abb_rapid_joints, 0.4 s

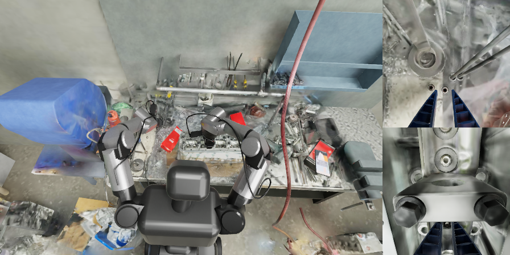R joints 50 -166 -63 -90 52 -69 45, 410 -131 103, 1 1 -100, 100 4 1, 12. L joints 49 172 34 -84 -54 -25 -131, 566 217 59, 50 2 -87, 3 -100 0, 20. Camera -169 -48 1207, 53 2 -85, 5 -100 1
T_ROB_R: MoveAbsJ [49.5,-165.8,-63.4,-89.6,52.0,-68.9,45.5], vmax, fine, tool0;
T_ROB_R: g_MoveTo 11.7;
T_ROB_L: MoveAbsJ [48.7,171.9,33.9,-84.5,-54.3,-25.1,-131.4], vmax, fine, tool0;
T_ROB_L: g_MoveTo 20.2;

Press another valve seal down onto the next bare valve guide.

T_ROB_R: MoveAbsJ [49.2,-165.9,-63.3,-89.5,52.0,-69.2,45.6], vmax, fine, tool0;
T_ROB_R: g_MoveTo 26.7;
T_ROB_L: g_MoveTo 20.3;
